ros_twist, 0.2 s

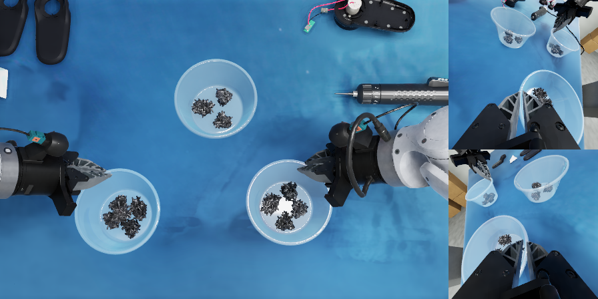R 314 -121 58, 9 68 -73, 83 -46 -33, 3. L 309 194 57, 8 -67 -73, -83 -46 32, 3. Camera 160 -13 874, 22 2 -97, -3 -100 -3

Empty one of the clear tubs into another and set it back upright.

right_twist: {linear: {x: 0.000, y: 0.000, z: 0.000}, angular: {x: 0.00, y: 0.00, z: 0.00}}
right_gripper: {position: 0.002}
left_twist: {linear: {x: 0.000, y: 0.000, z: 0.000}, angular: {x: 0.00, y: 0.00, z: 0.00}}
left_gripper: {position: 0.002}
